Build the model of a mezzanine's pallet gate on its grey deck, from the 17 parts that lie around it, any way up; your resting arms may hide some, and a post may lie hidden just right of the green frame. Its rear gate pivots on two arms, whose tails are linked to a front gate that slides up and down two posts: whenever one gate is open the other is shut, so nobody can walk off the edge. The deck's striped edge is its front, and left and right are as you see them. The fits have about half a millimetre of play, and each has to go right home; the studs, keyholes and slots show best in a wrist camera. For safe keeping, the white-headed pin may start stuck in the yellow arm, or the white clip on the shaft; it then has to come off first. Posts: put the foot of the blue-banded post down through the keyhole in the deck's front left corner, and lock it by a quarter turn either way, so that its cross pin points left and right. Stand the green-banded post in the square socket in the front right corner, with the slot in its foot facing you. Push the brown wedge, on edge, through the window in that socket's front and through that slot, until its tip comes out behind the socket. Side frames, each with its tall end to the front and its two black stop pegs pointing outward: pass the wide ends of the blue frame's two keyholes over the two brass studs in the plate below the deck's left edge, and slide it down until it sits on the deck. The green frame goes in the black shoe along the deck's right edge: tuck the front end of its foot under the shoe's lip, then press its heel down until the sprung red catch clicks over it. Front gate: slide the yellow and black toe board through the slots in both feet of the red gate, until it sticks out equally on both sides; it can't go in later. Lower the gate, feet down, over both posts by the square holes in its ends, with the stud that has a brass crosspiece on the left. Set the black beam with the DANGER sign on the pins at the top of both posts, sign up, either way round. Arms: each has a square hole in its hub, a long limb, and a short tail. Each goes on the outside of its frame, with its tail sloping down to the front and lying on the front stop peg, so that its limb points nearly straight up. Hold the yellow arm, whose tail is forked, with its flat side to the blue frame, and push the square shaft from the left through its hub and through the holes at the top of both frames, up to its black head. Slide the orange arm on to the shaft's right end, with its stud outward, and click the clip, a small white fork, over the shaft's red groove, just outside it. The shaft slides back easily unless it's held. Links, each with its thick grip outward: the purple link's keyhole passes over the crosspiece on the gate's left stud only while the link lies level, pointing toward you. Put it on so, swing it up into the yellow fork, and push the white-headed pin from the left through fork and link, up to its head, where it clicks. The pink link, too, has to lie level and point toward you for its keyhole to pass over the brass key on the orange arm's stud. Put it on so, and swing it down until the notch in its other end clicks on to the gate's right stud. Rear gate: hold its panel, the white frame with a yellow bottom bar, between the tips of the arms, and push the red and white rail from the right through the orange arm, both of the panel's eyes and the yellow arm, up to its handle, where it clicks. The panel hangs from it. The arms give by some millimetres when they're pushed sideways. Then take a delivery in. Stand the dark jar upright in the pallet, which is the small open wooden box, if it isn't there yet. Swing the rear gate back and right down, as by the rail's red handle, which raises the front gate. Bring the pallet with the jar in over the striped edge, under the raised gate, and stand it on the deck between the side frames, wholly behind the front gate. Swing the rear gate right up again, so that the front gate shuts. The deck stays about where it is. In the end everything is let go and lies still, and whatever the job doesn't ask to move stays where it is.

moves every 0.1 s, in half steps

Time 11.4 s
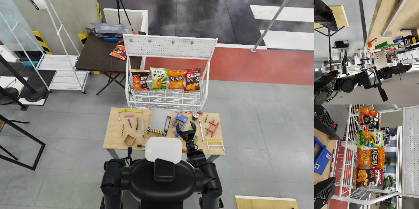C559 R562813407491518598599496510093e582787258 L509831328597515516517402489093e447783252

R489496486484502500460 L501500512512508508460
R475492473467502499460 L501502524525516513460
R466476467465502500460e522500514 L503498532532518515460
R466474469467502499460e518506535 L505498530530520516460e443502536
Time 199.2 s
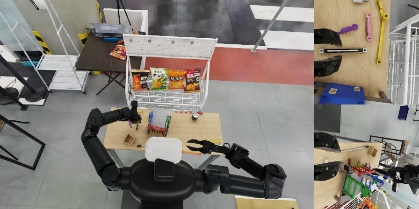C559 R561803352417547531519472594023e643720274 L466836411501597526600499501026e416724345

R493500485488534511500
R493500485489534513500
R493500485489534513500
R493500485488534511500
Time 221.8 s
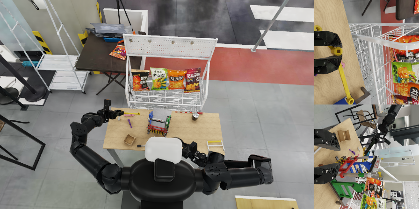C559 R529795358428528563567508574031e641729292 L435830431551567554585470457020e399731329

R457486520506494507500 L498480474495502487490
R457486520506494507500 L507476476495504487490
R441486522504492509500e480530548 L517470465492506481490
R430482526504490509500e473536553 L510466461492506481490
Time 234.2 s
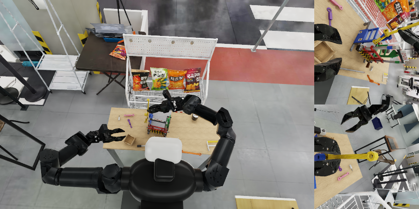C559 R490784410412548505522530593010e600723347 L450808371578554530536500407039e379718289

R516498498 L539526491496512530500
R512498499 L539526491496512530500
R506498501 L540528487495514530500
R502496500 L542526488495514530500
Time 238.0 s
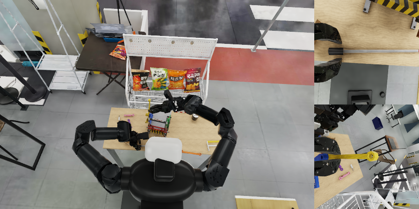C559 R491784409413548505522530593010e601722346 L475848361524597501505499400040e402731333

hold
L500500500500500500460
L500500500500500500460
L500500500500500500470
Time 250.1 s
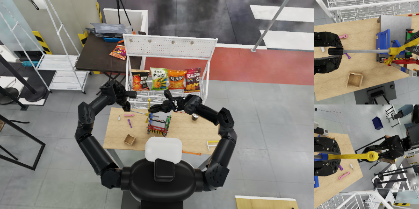C559 R491784410413548505522530593010e601722346 L453796415524596489478495403018e412707343

L516498496
L516498498
L516498498
L516498498
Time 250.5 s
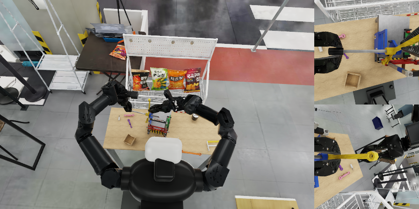C559 R491784410413548505522530593010e601722346 L456796414524596489478495403018e413707344

L516498498
L516498498
L516498498
L516498498
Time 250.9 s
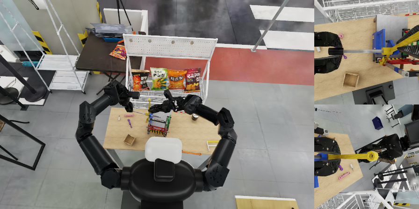C559 R491784410413548505522530593010e601722346 L458796413524596489478495403018e413707344

L518498498
L516498498
L516498498
L516498498
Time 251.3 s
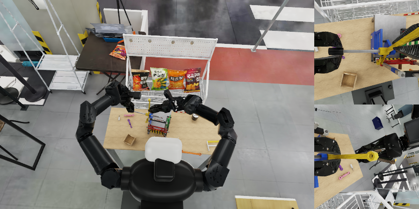C559 R491784410413548505522530593010e601722346 L461796413524596489478495403018e414706344

L516498498
L516498498
L518498498
L518498498
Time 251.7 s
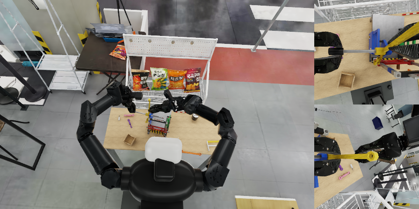C559 R491784410413548505522530593010e601722346 L463796412524596489478495403018e414706345

L516498498
L516496498
L516496498
L518498500
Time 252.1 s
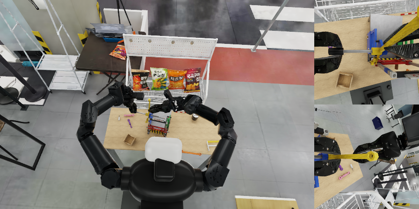C559 R491784410413548505522530593010e601722346 L465796412524596489478495403018e415706345

L518498498
L518498498
L516496498
L518496498
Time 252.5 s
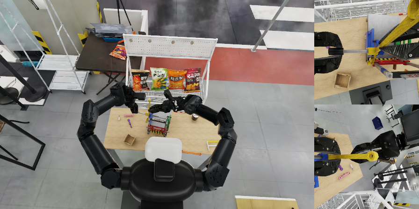C559 R491784410413548505522530593010e601722346 L468796411524596489478495403018e416705346

L516496500
L518498500
L518498498
L518496498
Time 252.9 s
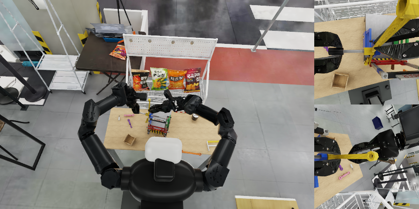C559 R491784410413548505522530593010e601722346 L471796411524596489478495403018e417705346

L516496498
L516496500
L516498500
L520496499
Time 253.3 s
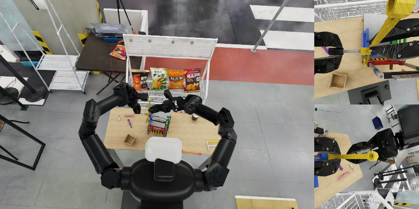C559 R491784410413548505522530593010e601722346 L473796410524596489478495403018e418705347

L520496497
L518496500
L516496500
L518496498
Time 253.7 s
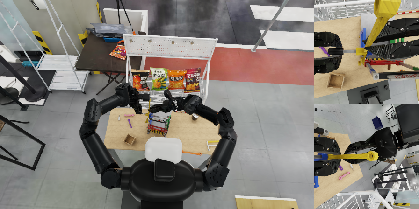C559 R491784410413548505522530593010e601722346 L476796409524596489478495403018e419705347

L516496500
L516496500
L518496500
L518496500
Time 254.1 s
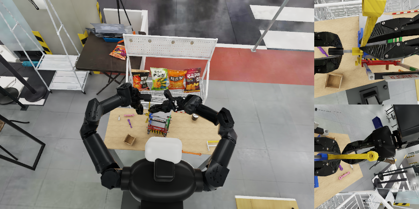C559 R491784410413548505522530593010e601722346 L478796409524596489478494403018e420704348

L518496500
L518496500
L516496500
L516496500
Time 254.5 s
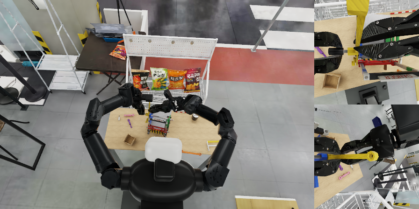C559 R491784410413548505522530593010e601722346 L481796408524596489478494403018e421704348

L518496500
L518496500
L513496501
L507496503
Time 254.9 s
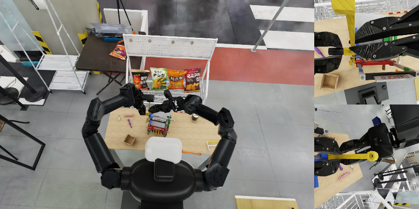C559 R491784410413548505522530593010e601722346 L483796408524596489478495403018e422704349

L505496503
L505496503
L505496503
L502498502
L502498502
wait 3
R500500500500500500515
R500500500500500500515
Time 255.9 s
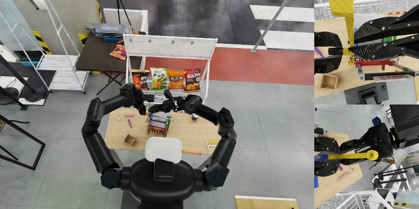C559 R491783410413548505522530593011e601722346 L483796408524596489478495403018e422704349

R500500500500500500513
R503500503500500500506
hold
R501500506
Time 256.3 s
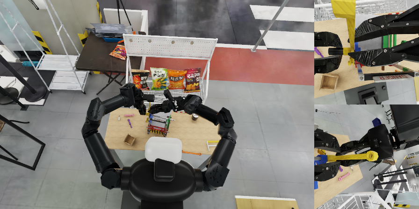C559 R491783409412548504521530593024e601722346 L484796408525596490477495403018e422704349

R501500506
R503500503
R503502503
R503502505
R517494504
R530488504
R550476505
